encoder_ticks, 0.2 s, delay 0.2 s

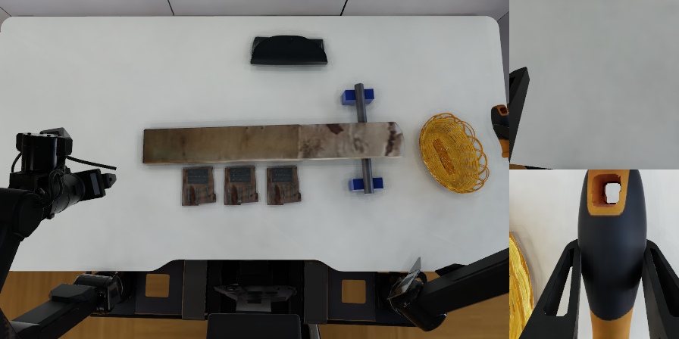R joints -41 126 -94 48 35 -44, 369 -522 62, 51 32 -80, 19 -95 -26, 33. L joints -5 84 -66 57 5 -16, 221 328 121, 25 5 -97, 21 -98 0, 94. Camera 151 2 840, 14 1 -99, 3 -100 0
1587,3479,977,2589,2449,1550,33,1995,3003,1296,2695,2102,1865,94

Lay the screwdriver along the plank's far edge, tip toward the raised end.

1594,3470,954,2621,2450,1543,20,1995,3003,1296,2695,2102,1865,95
